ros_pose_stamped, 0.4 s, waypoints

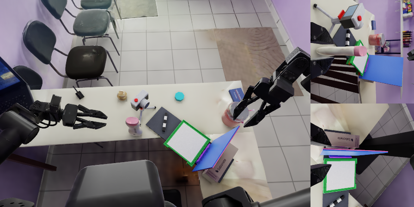R 311 -385 305, -35 37 -86, 65 76 6, 35. L 382 140 165, -7 -93 -37, -100 7 0, 26. Camera 81 -72 919, 45 -2 -89, -4 -100 0
right_pose: {position: {x: 0.3115, y: -0.3847, z: 0.3053}, orientation: {x: -0.328, y: -0.906, z: -0.119, w: 0.238}}
right_gripper: {position: 0.0355}
left_pose: {position: {x: 0.3817, y: 0.1399, z: 0.1648}, orientation: {x: 0.564, y: -0.608, z: 0.382, w: 0.409}}
left_gripper: {position: 0.0258}

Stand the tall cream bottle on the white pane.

right_pose: {position: {x: 0.3114, y: -0.3845, z: 0.3052}, orientation: {x: -0.329, y: -0.906, z: -0.120, w: 0.239}}
right_gripper: {position: 0.0360}
left_pose: {position: {x: 0.3724, y: 0.0080, z: 0.1114}, orientation: {x: 0.574, y: -0.599, z: 0.385, w: 0.405}}
left_gripper: {position: 0.0619}
